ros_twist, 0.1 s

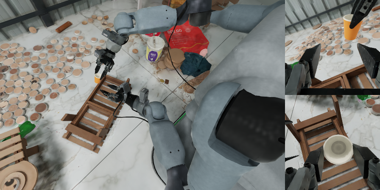R 508 211 300, -10 70 -71, 99 10 -4, 41. L 427 228 297, 94 29 -18, 21 -91 -37, 56. Camera 84 395 933, 25 -40 -88, -69 -71 13

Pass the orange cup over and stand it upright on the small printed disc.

right_twist: {linear: {x: -0.007, y: 0.009, z: 0.006}, angular: {x: 0.00, y: 0.00, z: 0.00}}
right_gripper: {position: 0.040}
left_twist: {linear: {x: 0.011, y: -0.023, z: -0.003}, angular: {x: 0.06, y: 0.02, z: -0.07}}
left_gripper: {position: 0.055}
